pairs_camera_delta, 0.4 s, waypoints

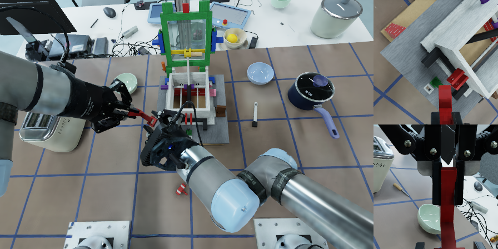R -97 -9 484, -59 -47 65, 51 -85 -16, 43. L -143 -31 457, 45 12 89, 51 -85 -15, 12. Camera 795, -6 -41 -91

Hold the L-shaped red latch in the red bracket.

R: position x=+0 y=+0 z=+0 grip=-43 | L: position x=+0 y=+0 z=+0 grip=-12
